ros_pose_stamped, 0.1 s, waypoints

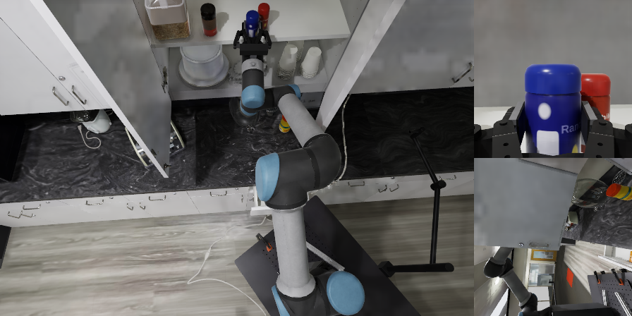R 844 -331 855, 77 -62 17, -63 -78 0, 43. Camera 242 220 1552, 31 -25 -92, -62 -78 0
pose: {position: {x: 0.8436, y: -0.3307, z: 0.8546}, orientation: {x: 0.609, y: -0.214, z: 0.721, w: 0.253}}
gripper: {position: 0.0431}

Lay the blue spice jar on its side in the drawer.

pose: {position: {x: 0.7864, y: -0.2841, z: 0.8634}, orientation: {x: 0.608, y: -0.213, z: 0.723, w: 0.250}}
gripper: {position: 0.0246}
